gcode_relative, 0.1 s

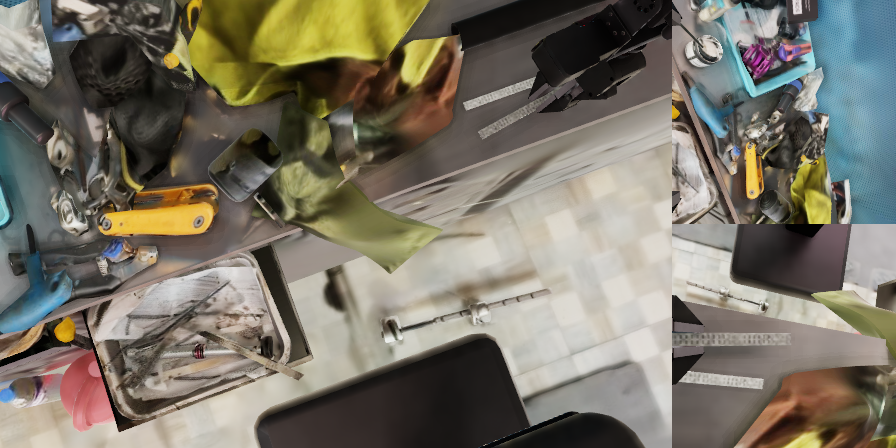R 414 -294 63, -6 37 -93, 99 16 0, 10. L 255 437 250, 76 -29 -58, -37 -93 -2, 107. Camera 229 47 899, 15 -5 -99, -34 -94 0

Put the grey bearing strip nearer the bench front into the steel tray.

T1 G91 G1 X-5.2 Y13.3 Z1.0 A0.5 B-0.1 C-0.4 S0.0
